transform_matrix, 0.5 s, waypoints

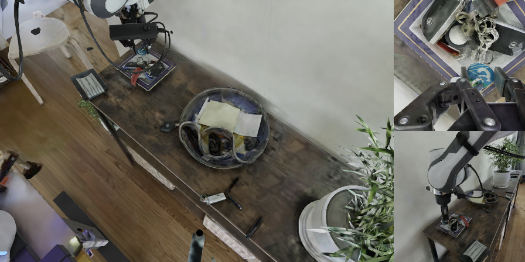R 680 138 59, 2 2 -100, -73 69 0, 37. Camera 307 -437 728, 35 29 -89, 65 -76 1
matrix: -0.686 -0.727 0.022 0.680 -0.727 0.687 0.021 0.138 -0.030 -0.001 -1.000 0.059; gripper: 0.037

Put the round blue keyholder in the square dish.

matrix: -0.705 -0.709 -0.004 0.679 -0.709 0.705 -0.003 0.137 0.005 0.001 -1.000 0.039; gripper: 0.000
